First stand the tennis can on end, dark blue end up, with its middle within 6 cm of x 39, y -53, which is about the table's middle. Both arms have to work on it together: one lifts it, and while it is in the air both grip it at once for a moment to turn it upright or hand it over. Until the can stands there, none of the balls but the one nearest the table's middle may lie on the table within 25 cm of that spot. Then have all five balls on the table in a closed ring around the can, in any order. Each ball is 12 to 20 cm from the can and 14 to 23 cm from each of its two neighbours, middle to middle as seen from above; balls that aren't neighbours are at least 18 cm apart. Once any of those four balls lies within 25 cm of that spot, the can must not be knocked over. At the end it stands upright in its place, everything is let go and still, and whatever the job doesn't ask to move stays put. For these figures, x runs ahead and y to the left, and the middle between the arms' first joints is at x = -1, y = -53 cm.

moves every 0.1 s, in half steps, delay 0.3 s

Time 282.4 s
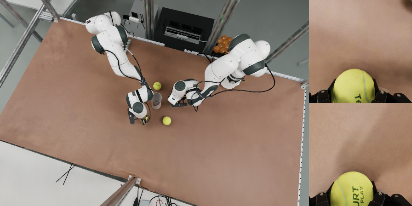C572 R480851326503600504474497596062e436723418 L547850363505600503400505492062e621698377

R501514473493504508490 L480518496
R502512479494502505490 L488514497
R501508487 L493510499
R499502494 L493506499
R498502496 L493506499
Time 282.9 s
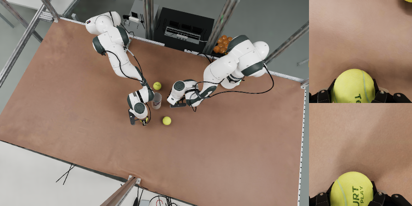C572 R480852323500600501476499597062e437724417 L545851363504600502400504491062e620699377

L493506499
L495506498
L496506500
R497500503 L496506500
R497500503 L496506500
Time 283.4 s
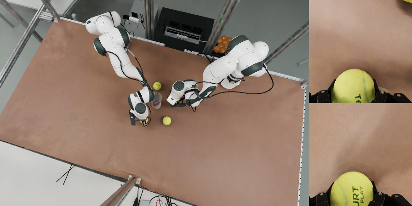C572 R480853322500600500476500597062e438726417 L545851363504600501400504491062e619699377

R497500503 L496506500
R497500503 L496506500
R497500503 L496506500
R497500503 L496506500
R497500503 L496506500
R497500503 L496506500
R497500503 L496506500
R497500503 L496506500
R497498503 L496506500
R498500501502500499526 L497504499500500500527
R502502499502500499526 L497500497500500500527
R502498499502500499526 L497496497500500500527
R502492499502500499521 L499492498500500500520
R504464500502500499507 L502464499500500500506
R507436501 L504438500
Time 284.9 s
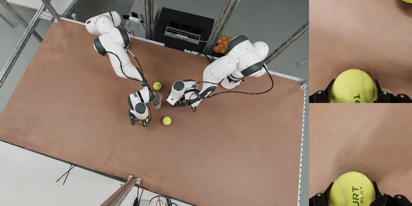C572 R480853322500600500476500597082e437725417 L544851362504600501400504491082e619699377

R510408502 L508412503
R507388506 L515388504
R501378508 L527376507
R497378508 L537374510
R488386499 L554380513
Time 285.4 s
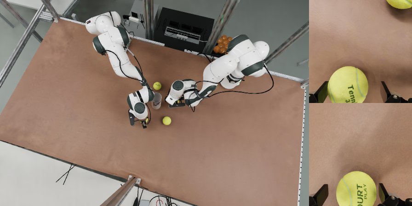C572 R480846320500600498476502597088e436722418 L541845362502600501401502490089e622697379

R482394489 L570390519
R478410479 L582406522
R475422474504496500500 L588420524
R485446482504494500500 L575444521
R497466493504494500500 L561464519
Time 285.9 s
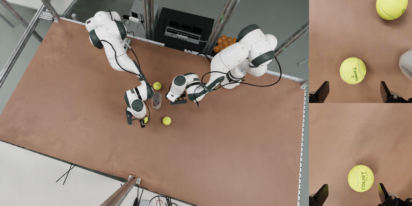C572 R477826317500600498478502598088e434715422 L543826362502600501401502490089e632689388

R505480502504492500500 L545480517
R510484507506492499500 L535488515
R511486506506492499500 L531490515
R511484506506492499500 L530490513
R512486503504494498500 L526488510
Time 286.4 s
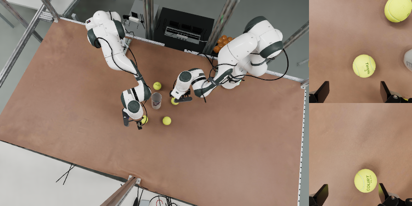C572 R473822314500600498479502598088e432714422 L549820363503600499401503490089e639685395

R514492502 L520488506
R512498501 L512490503
R508502503 L504494500
R505504502
R504504500 L496502500
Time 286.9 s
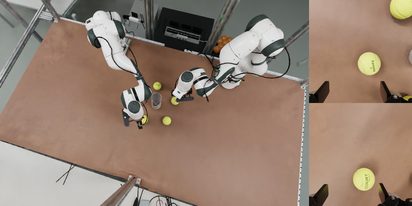C572 R474819315499600500475500597088e432715422 L553819364504600501400504491089e641684397

R504504500 L496504500
R504504500 L496504500
R504502498 L496504500
L496504500
L496504500
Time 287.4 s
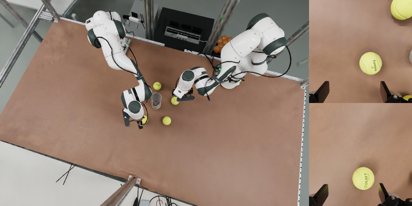C572 R474820315499600500475500597088e432715422 L553819364503600501400503491089e642684398

L496504500
L496504500
L496504500
L496504500
L496504500
L496504500
L493502499
L493500499
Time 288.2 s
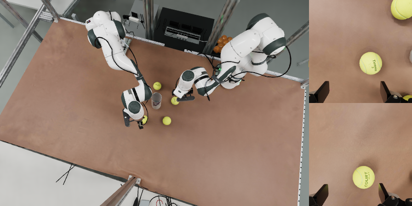C572 R475820315500600500476500597088e432715422 L554819365504600501400504491089e642684398

L495500498
hold
hold
hold
hold
